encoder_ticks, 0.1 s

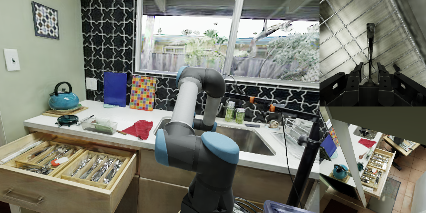R joints -247 -30 86 -146 -90 -60, 397 -575 51, 0 0 -100, -12 -99 0, 26. Camera -123 483 703, 59 -76 -27, -78 -62 7
-757,1711,3026,382,1026,1370,26

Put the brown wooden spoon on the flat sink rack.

-757,1654,3039,431,1025,1366,26
